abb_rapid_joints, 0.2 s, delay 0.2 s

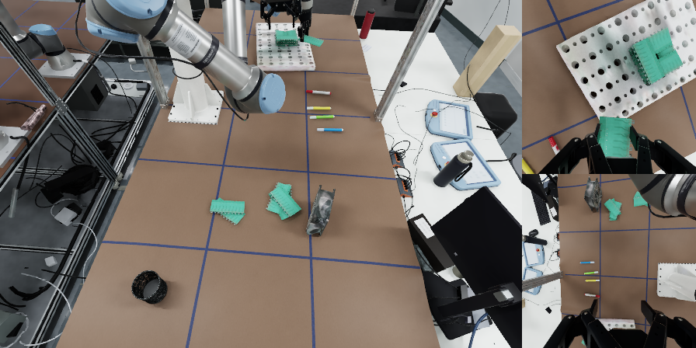R joints 47 -23 119 -145 117 145, 431 -88 491, 12 5 -99, -99 1 -12, 87. L joints -59 -108 -101 -92 -121 -201, 574 439 182, 12 6 -99, 42 90 10, 60. Camera 419 -1140 1004, -3 57 -82, 100 7 1
T_ROB_R: MoveAbsJ [47.3,-23.2,119.2,-145.3,116.9,144.8], vmax, fine, tool0;
T_ROB_R: g_MoveTo 87.1;
T_ROB_L: MoveAbsJ [-58.7,-108.2,-101.4,-92.3,-121.0,-200.8], vmax, fine, tool0;
T_ROB_L: g_MoveTo 59.9;

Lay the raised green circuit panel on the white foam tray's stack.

T_ROB_R: g_MoveTo 87.4;
T_ROB_L: MoveAbsJ [-63.9,-91.2,-99.0,-107.8,-123.3,-214.6], vmax, fine, tool0;
T_ROB_L: g_MoveTo 25.8;
